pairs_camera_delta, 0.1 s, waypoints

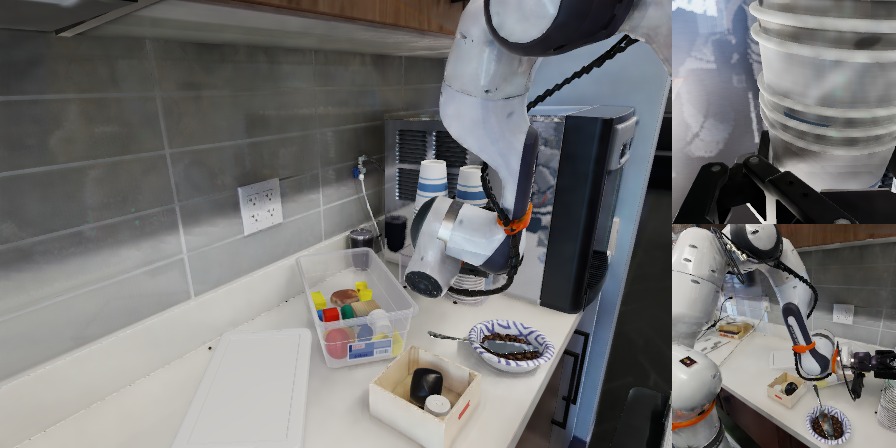R 326 -55 938, 51 -47 72, -85 -13 52, 78. Camera 512, -4 -95 -32

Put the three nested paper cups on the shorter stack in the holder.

position x=+0 y=-2 z=-2 rotation rx=-0.3 ry=-0.2 rz=+0.3 grip=-1
